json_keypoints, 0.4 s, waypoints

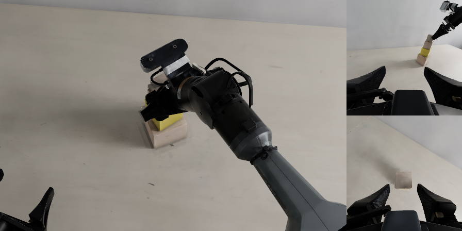R 383 9 228, 43 34 -84, 62 -78 0, 71. L 179 255 195, 94 -22 -27, -23 -97 2, 99. Camera 6 -38 944, 42 5 -91, 11 -99 0
{"right": {"points": [331.9, -31.4, 328.1, 355.0, 45.0, 227.7, 411.9, -26.1, 227.9]}, "left": {"points": [66.6, 282.4, 227.5, 165.3, 197.4, 195.9, 192.6, 313.5, 194.0]}}

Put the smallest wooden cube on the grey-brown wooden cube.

{"right": {"points": [249.5, -98.2, 339.9, 281.7, -13.5, 248.8, 339.1, -85.2, 248.8]}, "left": {"points": [67.1, 282.5, 228.9, 165.1, 197.0, 196.5, 192.9, 313.2, 194.2]}}
